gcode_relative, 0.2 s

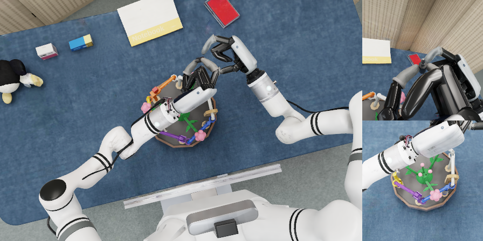R 436 -76 321, -5 96 26, 95 -3 31, 22, tips -20 102 115, -37 123 138, -30 83 79, -44 83 63, -60 81 54. L 431 -57 337, 85 -38 -37, -20 -87 44, 11, tips 15 101 115, 42 113 137, 32 81 77, 43 81 61, 56 86 48. Camera 225 42 1008, 10 -2 -99, -24 -97 0

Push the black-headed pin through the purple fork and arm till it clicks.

T1 G91 G1 X0.6 Y3.9 Z0.0 A0.0 B0.0 C0.0 S27.9
T2 G91 G1 X0.0 Y0.0 Z0.0 A0.0 B0.0 C0.0 S0.0
